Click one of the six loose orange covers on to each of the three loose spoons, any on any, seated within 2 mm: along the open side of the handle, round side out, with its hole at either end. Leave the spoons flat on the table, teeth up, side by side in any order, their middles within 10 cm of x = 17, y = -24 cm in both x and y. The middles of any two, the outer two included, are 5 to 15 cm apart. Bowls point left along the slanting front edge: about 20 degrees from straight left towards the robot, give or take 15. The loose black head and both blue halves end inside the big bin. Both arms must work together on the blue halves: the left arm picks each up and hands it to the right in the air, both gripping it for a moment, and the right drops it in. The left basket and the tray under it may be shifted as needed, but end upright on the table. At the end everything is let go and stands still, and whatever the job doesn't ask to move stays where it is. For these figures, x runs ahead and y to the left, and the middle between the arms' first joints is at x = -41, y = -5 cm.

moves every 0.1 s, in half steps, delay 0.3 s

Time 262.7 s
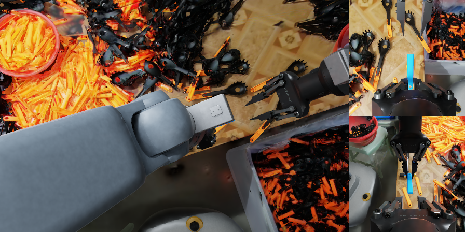C580 R539646277446582482468500595030e626560216 L523659272538591513533500406012e441525226

R498508496
R500504498
R500504498
R502504498
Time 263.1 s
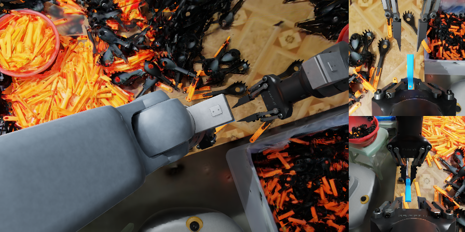C580 R534649276446582481466500594030e623562219 L523659272538591513533500406012e441525226

R502504498
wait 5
R496506498
R494512498
R489522491
R483530489
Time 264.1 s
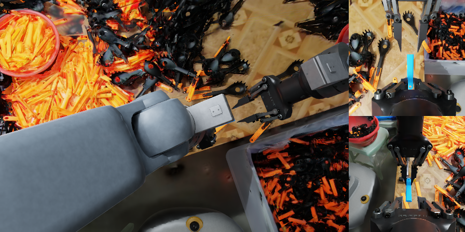C580 R534649276446582481466500594030e623562219 L523659272538591513533500406012e441525226

R481530488
R481526490
R486516495
R490512495
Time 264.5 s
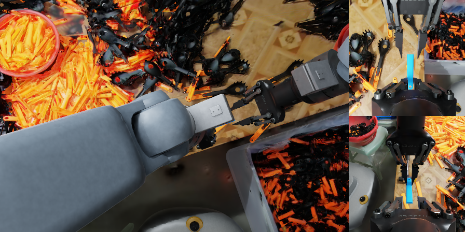C580 R532654274446582481466500594030e623564219 L523659272538591513533500406012e441525226

R494504500500500500471
R498502500498500500471
R500500500500500500481
R500500500500500500488
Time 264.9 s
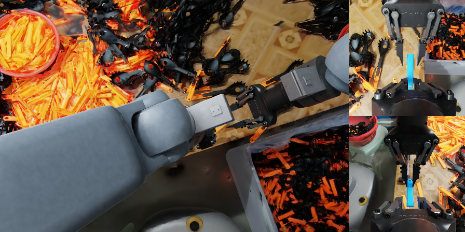C580 R530657273446582481466500594025e621565220 L523659272538591513533500406012e441525226

R500500500500500500488
R500500500500500500488
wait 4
L500500500500500500518
L500500500500500500518
L500500500500500500515
L500500500500500500505
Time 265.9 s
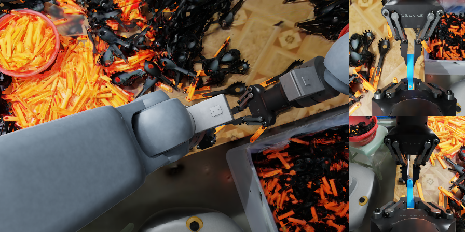C580 R530658273446582481466500594013e621566220 L523659272538591513533500406012e441525226

R518500499 L494488500
R538502499 L488476497
R580506501500504498490 L461464485496496504500
R608508501500506496490 L438462475492492505500
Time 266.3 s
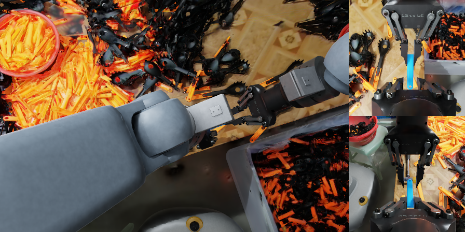C580 R530658273446582481466500594013e621566220 L523659272538591513533500406029e441525226

R627512498502506494490 L404476468485486509493
R625512492502504494490 L383494460479480514493
R619522472500504494490 L371504459477476516495
R612532457500506496490e556508434 L371504461479476516500
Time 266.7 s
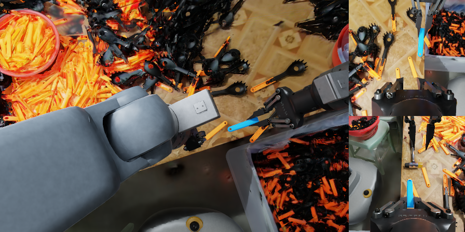C580 R548660273447583482469501595013e630564213 L512652270535593511538497408028e435519220

R605542440500504496490e556512426 L367506461480476518500
R600548432500504496490 L371504461480476518500e492470473
R594548431502504496490 L371504461480476518500e502468478
R596552430500504496490 L364504467482476521500
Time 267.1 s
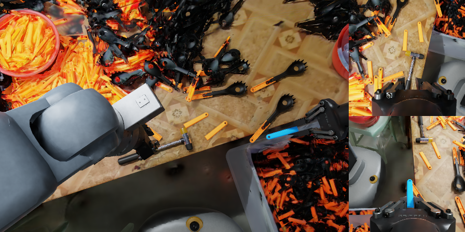C580 R573665266450585485472501596013e641564201 L485653262522598501554489417023e426514213

R590566435500506496490 L364504467484474521500
R583578443500506496490 L366504467484474521500
R577592444500504496490 L368502465486474521500e534476503
R576602452500506494490 L364502469488474523500e549478514
